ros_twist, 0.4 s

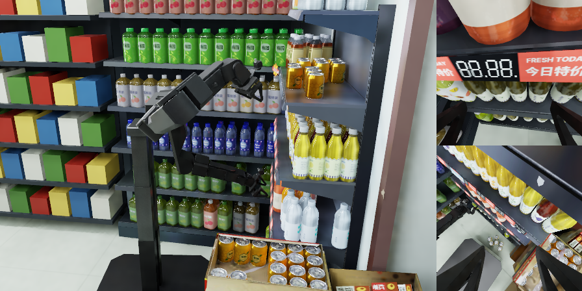R 507 -200 -5, 54 38 -75, 58 -81 1, 61. L 616 276 -644, 86 9 -51, 0 -98 -18, 99. Base. Camera 401 -1658 324, -3 94 -34, 100 3 0

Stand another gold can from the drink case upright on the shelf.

right_twist: {linear: {x: -0.012, y: -0.053, z: -0.125}, angular: {x: 0.02, y: -0.01, z: 0.08}}
right_gripper: {position: 0.062}
left_twist: {linear: {x: 0.000, y: 0.000, z: 0.000}, angular: {x: 0.00, y: 0.00, z: 0.00}}
left_gripper: {position: 0.099}
cmd_vel: {linear: {x: 0.000, y: 0.000}, angular: {z: 0.000}}
